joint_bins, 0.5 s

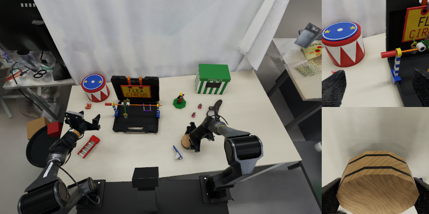R joints 1 94 -37 32 42 70, 229 -204 55, 0 35 -94, -100 -2 0, 80. L joints 22 69 -24 70 -33 -49, 329 302 214, 89 -20 -40, -24 -97 -5, 82. Camera -112 -33 950, 54 -3 -84, -5 -100 0

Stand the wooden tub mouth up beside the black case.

141 116 127 104 106 116 178 94 127 97 45 210 136 255
